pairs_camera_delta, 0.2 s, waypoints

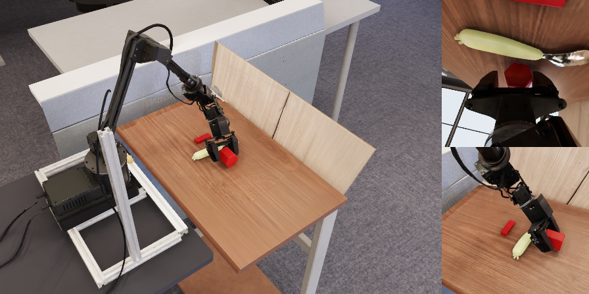R 12 20 1137, 31 95 -2, 79 -24 56, 51. Camera 798, -1 -75 -67

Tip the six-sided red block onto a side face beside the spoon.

position x=+2 y=-9 z=-4 rotation rx=+0.0 ry=+0.2 rz=+0.1 grip=+1
